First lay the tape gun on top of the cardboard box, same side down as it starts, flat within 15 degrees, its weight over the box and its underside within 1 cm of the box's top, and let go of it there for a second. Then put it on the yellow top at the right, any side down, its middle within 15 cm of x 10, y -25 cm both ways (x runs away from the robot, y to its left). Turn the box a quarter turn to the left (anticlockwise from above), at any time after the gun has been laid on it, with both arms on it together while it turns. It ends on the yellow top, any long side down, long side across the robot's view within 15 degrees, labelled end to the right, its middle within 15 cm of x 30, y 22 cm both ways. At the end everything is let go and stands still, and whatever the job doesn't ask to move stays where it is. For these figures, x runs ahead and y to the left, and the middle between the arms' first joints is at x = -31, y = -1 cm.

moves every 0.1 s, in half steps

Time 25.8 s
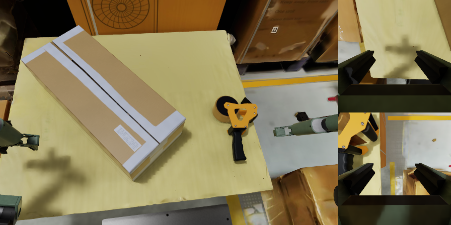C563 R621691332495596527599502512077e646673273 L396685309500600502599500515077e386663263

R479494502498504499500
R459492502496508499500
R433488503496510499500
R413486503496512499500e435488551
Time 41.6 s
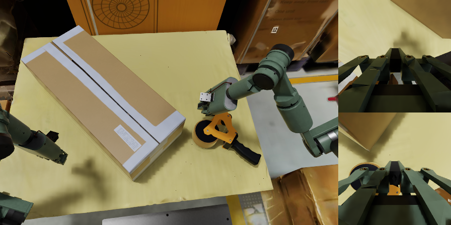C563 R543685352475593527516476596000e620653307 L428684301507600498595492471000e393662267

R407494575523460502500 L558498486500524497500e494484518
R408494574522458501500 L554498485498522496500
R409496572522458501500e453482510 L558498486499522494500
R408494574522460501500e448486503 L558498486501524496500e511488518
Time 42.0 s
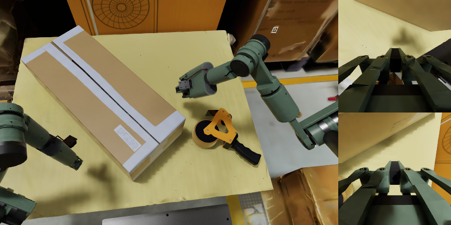C563 R520684371463587533480458588000e611647311 L442684297510599495587489453000e396660271

R406496572522458501500 L558498486500524497500e506482522
R406496572522458501500 L558498486500522497500
R407496571520460503500 L558498486498522496500
R416492562519464502500e436466505 L552498487498522496500
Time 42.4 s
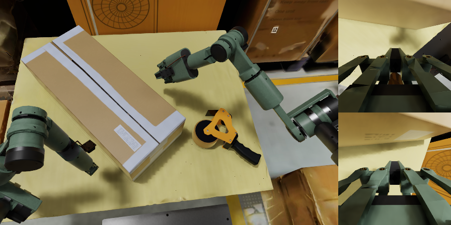C563 R501684387452581533454444569000e601639314 L454684294511599493578487439000e400657275

R428494556516468502500e433466500 L546498489500518497500e515488516
R445496541512478501500 L534500491500512497500e505488514
R461498526509486502500 L522500494501510498500
R479498512504492501500 L510498497
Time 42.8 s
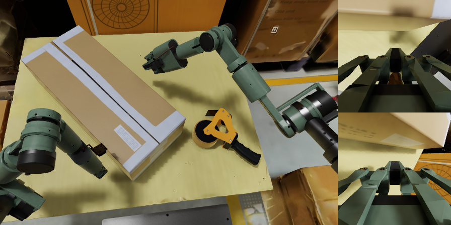C563 R491683394446578532444438556000e591634315 L461684292512599492572486432000e402656277

R494500501
hold
hold
hold
R494512485499498502500 L512514504498500499500
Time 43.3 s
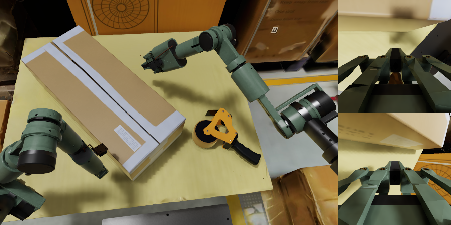C563 R490683394445578532444438555000e589634314 L462684292512599492571485431000e403656277

R488524473 L522526507497500498500
R482532464499498502500 L527532510495500496500
R477534458498498503500 L532536514495500496500
R479528462 L530526517497498498500
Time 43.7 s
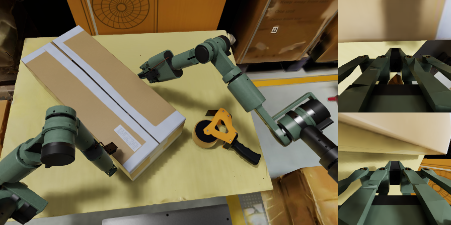C563 R486689387444577530445438555000e589639310 L468690295515598489571482432000e404657276

R480518470497498500500e479520474 L525516516497498498500
R481508478e477512478 L518508513
R483502482 L512502511
R493500492 L505500506
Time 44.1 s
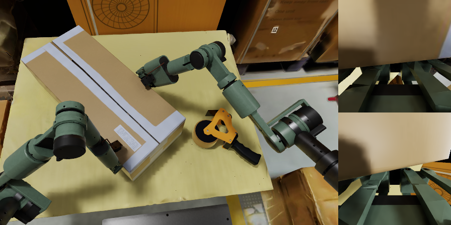C563 R482691383444577529444438555000e586642307 L470692296515598487571480432000e406657276

R500502497 L505500504
R498500499 L504500505
L502500504
L503498502
L505500504
L502500504
L503498502
R498500499500496500500 L515498504505496496500
R498500499501492498500 L528496503510492497500
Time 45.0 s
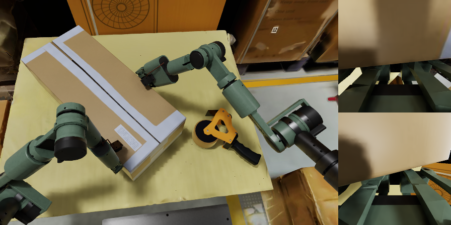C563 R482691383443577529443438554000e586641307 L471692297515598489572482433000e407658276

R498496499501492498500 L532496501510488497500
R498494499503492500500 L533496499510488497500
R497496498503490500500 L533496499510488497500
R497496498500492500500 L523496500505492496500
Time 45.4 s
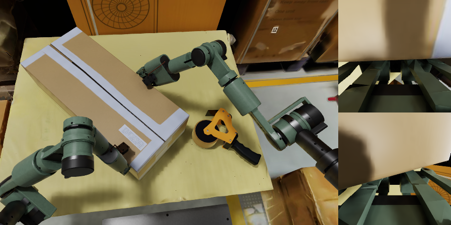C563 R483691383443578526439438550000e586640308 L477692297516599497576486437000e411659275

R497496498500494500500 L523496502504492498500
R497496498501492498500e486496495 L529496504504488498500
R496494499503490500500e486494495 L532496504505488496500
R492492497503490500500 L532496504507488498500
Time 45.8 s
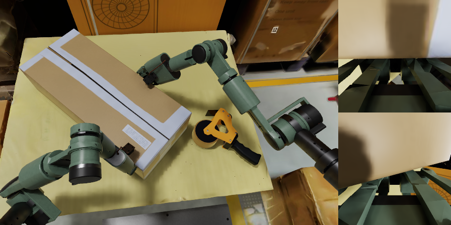C563 R483691384443578524436439547000e584639308 L482692297517599501581487442000e415660274

R494492495503490500500 L532496504506488499500
R495494496502490501500 L534496505506488499500
R495496496500494500500 L521494506504492498500
R503476510 L504476495
